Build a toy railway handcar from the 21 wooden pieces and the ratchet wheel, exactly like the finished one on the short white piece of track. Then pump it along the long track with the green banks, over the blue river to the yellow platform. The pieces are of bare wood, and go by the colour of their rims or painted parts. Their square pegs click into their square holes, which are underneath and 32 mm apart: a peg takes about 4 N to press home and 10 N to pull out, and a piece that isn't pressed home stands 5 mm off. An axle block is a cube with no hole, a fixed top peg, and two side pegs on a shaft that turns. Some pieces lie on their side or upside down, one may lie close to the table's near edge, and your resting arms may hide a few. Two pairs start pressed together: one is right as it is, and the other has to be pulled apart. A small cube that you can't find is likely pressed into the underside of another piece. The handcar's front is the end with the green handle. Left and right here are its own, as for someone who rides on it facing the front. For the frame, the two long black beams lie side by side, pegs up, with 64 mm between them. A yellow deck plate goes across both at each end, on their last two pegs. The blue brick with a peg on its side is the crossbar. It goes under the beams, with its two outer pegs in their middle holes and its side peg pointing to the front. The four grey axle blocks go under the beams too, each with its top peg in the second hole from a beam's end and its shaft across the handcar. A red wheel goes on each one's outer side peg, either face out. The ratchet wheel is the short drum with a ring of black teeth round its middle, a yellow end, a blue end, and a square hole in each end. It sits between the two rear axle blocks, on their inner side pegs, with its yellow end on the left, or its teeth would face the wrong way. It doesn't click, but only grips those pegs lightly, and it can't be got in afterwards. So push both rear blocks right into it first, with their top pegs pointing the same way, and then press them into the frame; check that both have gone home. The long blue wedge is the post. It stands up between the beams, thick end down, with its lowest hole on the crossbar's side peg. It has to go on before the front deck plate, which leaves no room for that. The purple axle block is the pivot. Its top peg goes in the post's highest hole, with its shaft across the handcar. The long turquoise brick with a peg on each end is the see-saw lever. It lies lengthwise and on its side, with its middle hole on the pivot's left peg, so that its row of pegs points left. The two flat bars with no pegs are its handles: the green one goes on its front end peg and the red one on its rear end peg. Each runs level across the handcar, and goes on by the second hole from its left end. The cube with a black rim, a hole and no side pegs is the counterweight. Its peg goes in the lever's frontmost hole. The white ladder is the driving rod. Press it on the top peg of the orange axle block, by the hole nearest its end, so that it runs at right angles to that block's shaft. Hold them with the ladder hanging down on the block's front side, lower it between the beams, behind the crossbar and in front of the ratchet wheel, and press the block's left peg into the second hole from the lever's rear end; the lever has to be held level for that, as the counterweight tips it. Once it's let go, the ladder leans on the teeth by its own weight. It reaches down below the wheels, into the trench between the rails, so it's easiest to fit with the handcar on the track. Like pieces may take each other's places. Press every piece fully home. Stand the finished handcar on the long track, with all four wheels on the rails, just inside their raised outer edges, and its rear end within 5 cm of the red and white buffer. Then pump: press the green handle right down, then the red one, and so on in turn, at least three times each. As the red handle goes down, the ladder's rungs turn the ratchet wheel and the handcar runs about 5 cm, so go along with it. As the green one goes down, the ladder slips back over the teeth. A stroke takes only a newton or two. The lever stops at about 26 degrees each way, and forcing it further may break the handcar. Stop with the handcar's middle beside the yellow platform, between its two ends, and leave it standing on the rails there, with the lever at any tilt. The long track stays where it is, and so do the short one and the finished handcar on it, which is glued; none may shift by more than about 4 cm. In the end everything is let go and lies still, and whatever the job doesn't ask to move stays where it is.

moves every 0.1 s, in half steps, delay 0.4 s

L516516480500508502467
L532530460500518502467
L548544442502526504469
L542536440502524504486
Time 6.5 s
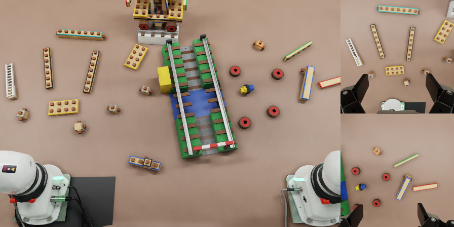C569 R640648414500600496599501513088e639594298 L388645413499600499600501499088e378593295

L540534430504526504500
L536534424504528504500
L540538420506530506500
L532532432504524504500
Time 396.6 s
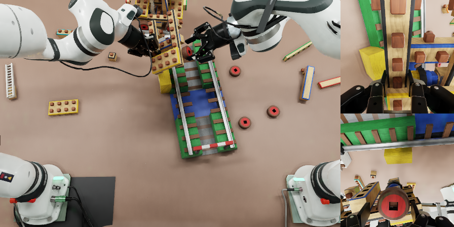C569 R515699391420560498505504400070e622599307 L488714395561579499579439500031e393601312

R566538492524480476500
R566550496526476472500
R552540498524482478500
R556546504526480476506
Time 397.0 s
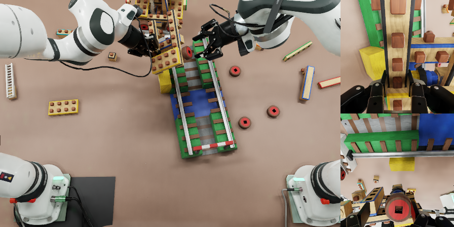C569 R524700393424565499509509401070e624598305 L488714395561579499579439500031e393601312

R562554506528474472506
R550544504522478476505
R554550508522476476500
R558558512524472474500
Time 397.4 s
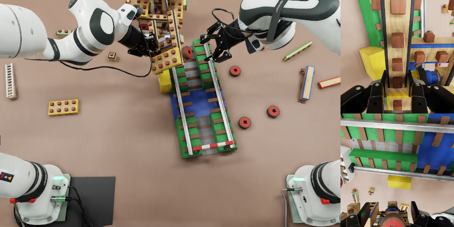C569 R533706394433574498520515403070e624597305 L488714395561579499579439500031e393601312

R544550512520476478500
R548558514520474476500
R550564516522470474500
R538554514518474480500
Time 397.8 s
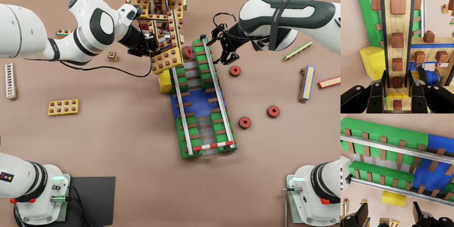C569 R541712394444583498533520408075e625598305 L488714395561579499579439500031e393601312

R542560514518472478500
R548564514518466474500
R534552512516472478500
R536556512514470476500
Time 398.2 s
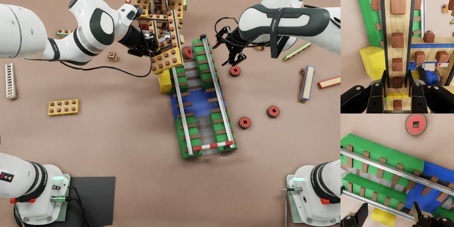C569 R550719396456590498546521414075e625598307 L488714395561579499579439500031e393601312

R542562514514466474500
R530550514512472480500
R532556516510470478500
R538560520510466476500
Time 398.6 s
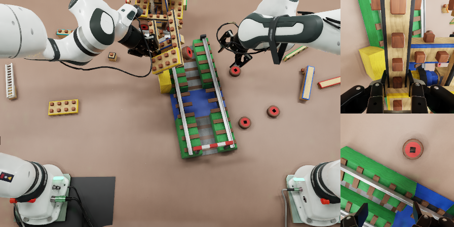C569 R558727398468595498560519422075e624600310 L488714395561579499579439500031e393601312

R524548518510470480500
R524550520508470482500
R520548522506470482500
R520548522506470482500
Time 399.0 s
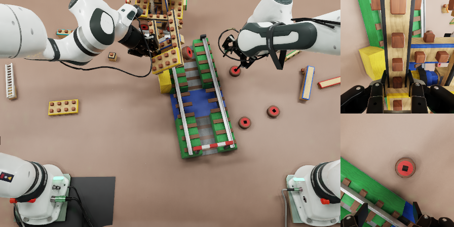C569 R567734399481598498572513431075e623601312 L488714395561579499579439500031e393601312

R508538518504476488500
R498538514502482492500
R490536512502484496500
R488536512502486498500
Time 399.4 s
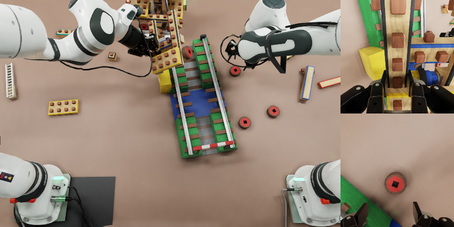C569 R574740400493600499581505441075e622603315 L488713396561579499579439500031e393601312

R486536512504486498500
R486534512504488500500
R484532512504488500500
R484530512504488500500
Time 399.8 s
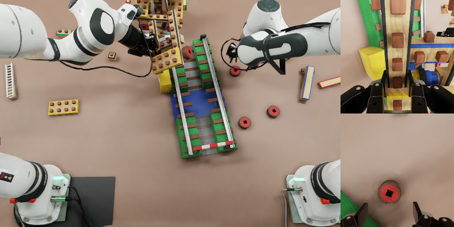C569 R577745401499600499584500446075e620605318 L488713396561579499579439500031e393601312

R484528512504488500500
R484524512504490500500
R482518512504490502500
R482514512504490502500
